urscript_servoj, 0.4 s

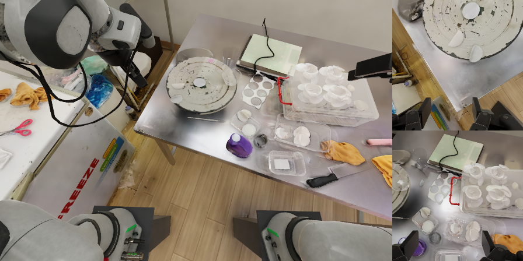R joints -6 -63 -6 -158 1 124 -9, 350 -365 398, 49 1 -87, -3 -100 -4, 89. L joints -22 -25 11 -146 3 133 39, 450 208 277, 20 -10 -97, -79 -61 -10, 63. Camera 74 9 701, 42 2 -91, 3 -100 -1
servoj([-0.1122, -1.1034, -0.1117, -2.7662, 0.0136, 2.1590, -0.1523]) # right
rq_move(1) # right
servoj([-0.3790, -0.4350, 0.1892, -2.5428, 0.0490, 2.3274, 0.6841]) # left
rq_move(77) # left

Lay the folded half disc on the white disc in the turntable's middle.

servoj([-0.5031, 0.0244, 0.1947, -2.1667, -0.0027, 2.2152, 1.1376]) # left
rq_move(128) # left
